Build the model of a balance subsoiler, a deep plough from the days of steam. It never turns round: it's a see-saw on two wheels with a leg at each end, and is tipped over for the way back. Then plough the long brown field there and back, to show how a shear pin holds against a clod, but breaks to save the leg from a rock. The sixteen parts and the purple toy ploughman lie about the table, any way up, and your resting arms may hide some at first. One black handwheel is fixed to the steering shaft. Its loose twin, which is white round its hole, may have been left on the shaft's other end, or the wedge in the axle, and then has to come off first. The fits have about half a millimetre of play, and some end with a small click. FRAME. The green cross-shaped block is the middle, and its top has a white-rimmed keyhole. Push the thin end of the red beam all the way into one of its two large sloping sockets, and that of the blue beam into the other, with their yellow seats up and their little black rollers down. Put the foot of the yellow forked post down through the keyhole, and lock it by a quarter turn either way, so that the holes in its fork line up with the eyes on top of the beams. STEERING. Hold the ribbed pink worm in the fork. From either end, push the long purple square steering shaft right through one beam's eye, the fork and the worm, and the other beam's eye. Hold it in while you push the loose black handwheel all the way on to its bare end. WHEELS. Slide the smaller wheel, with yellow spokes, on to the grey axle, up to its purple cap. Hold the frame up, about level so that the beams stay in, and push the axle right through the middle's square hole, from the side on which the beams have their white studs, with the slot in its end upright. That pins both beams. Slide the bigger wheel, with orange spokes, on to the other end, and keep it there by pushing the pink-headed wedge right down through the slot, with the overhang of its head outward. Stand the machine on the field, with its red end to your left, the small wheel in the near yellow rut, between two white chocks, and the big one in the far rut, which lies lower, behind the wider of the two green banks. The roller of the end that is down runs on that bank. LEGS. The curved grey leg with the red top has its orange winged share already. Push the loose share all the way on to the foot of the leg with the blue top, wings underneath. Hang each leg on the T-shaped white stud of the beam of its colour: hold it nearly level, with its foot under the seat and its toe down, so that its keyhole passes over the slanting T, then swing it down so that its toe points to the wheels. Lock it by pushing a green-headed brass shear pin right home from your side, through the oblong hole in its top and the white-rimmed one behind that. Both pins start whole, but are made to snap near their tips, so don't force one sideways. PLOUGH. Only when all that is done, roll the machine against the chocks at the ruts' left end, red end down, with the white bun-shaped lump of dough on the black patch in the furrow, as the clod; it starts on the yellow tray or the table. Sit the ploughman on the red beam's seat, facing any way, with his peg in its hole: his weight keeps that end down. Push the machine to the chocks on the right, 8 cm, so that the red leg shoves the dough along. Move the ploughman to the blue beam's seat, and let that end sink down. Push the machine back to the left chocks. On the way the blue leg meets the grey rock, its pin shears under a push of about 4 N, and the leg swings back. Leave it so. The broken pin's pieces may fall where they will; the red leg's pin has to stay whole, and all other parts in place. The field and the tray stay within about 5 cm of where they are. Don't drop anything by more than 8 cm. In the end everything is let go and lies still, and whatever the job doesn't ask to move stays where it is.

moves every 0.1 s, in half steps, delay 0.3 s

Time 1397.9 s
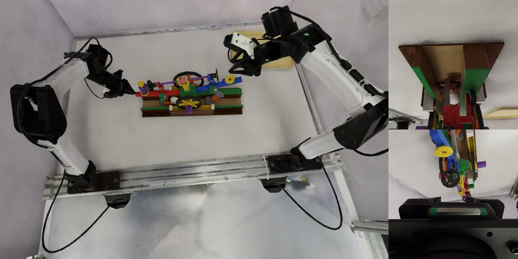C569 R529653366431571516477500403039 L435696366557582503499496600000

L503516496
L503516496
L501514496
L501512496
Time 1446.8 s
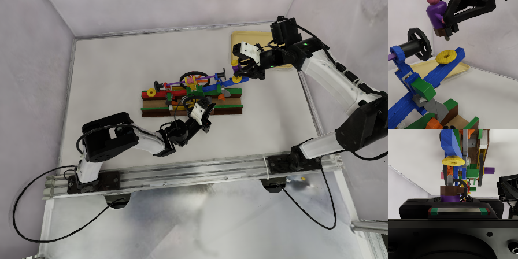C569 R533663370423562515489511401039 L518681345571495571571501429000

R491520493494502501500
R491520491494502499500
R491518491494500499500
R493516491
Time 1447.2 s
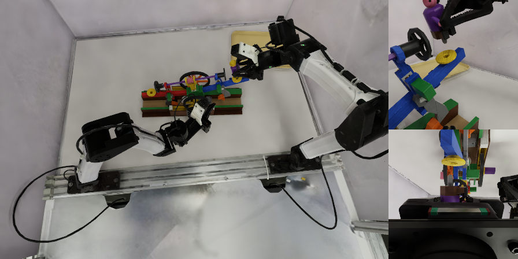C569 R532664371423562515489511401039 L518681345571495571571501429000

R496512497
R500508500
hold
hold
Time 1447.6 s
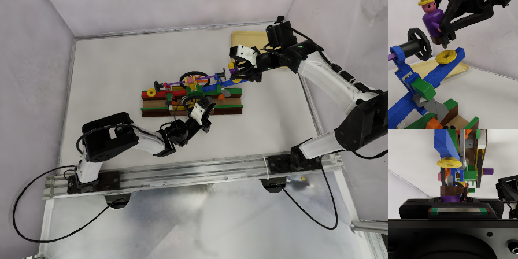C569 R531666369424563514489508401039 L518681345571495571571501429000

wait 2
R506498503502500502500
R511496505506500501500
R513498504506498503500
R512498502505498505500
R510496501507498505500
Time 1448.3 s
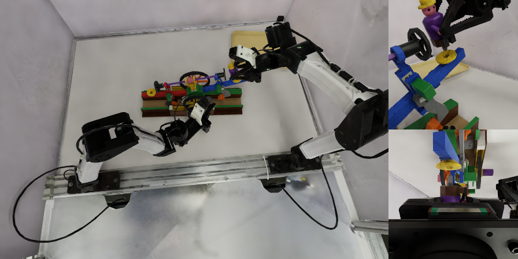C569 R531666370424563514489508401039 L518681345571495571571501429000

R510494501507496505500
R506494499504496503500
R504494499
R500500498502498502500
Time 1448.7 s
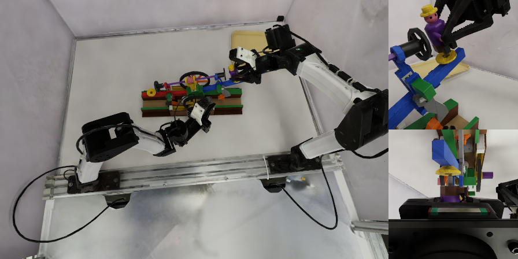C569 R532669369424564514488507401039 L518681345571495571571501429000

R500504498
hold
R504498501
R504496501
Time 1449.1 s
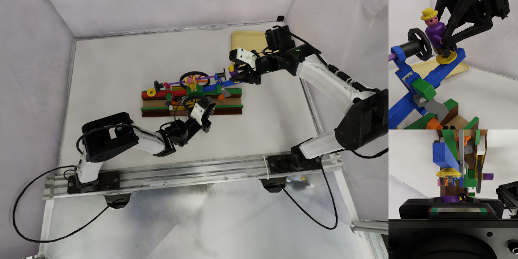C569 R532670370424563514488508401039 L518681345571495571571501429000

R504496499
R504496499
R504496499
R502496500
R502496498
R500496498
R500496498
R500496498
